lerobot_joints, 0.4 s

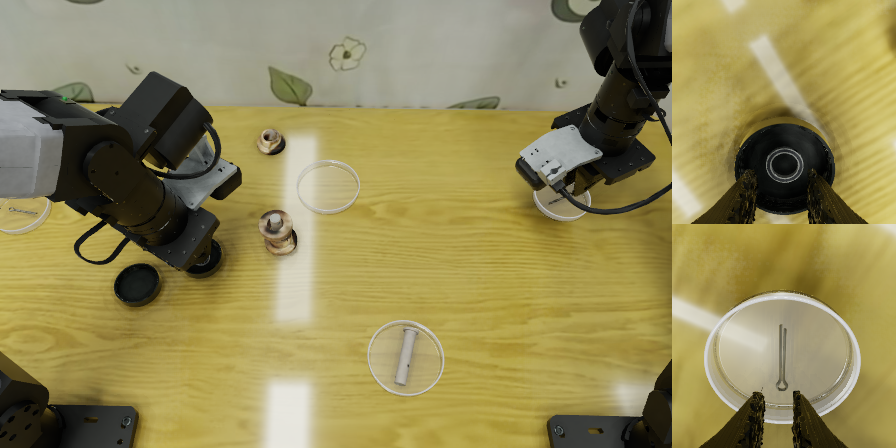R joints 3 105 68 -52 3 -114, 321 -301 31, 0 -4 -100, 89 45 -2, 16. L joints -31 79 40 -37 0 -1, 215 181 31, 19 -11 -98, -51 -86 0, 27. Camera -86 1 564, 54 2 -84, 2 -100 0
{"right_j1.pos": 3.2, "right_j2.pos": 105.3, "right_j3.pos": 68.0, "right_j4.pos": -52.4, "right_j5.pos": 2.5, "right_j6.pos": -114.0, "right_grip.pos": 18, "left_j1.pos": -31.3, "left_j2.pos": 79.2, "left_j3.pos": 39.8, "left_j4.pos": -37.5, "left_j5.pos": -0.4, "left_j6.pos": -0.7, "left_grip.pos": 29}

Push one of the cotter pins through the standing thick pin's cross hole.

{"right_j1.pos": 2.7, "right_j2.pos": 105.8, "right_j3.pos": 66.4, "right_j4.pos": -49.3, "right_j5.pos": 2.0, "right_j6.pos": -114.1, "right_grip.pos": 16, "left_j1.pos": -31.5, "left_j2.pos": 80.9, "left_j3.pos": 39.8, "left_j4.pos": -36.6, "left_j5.pos": -0.5, "left_j6.pos": -1.9, "left_grip.pos": 29}
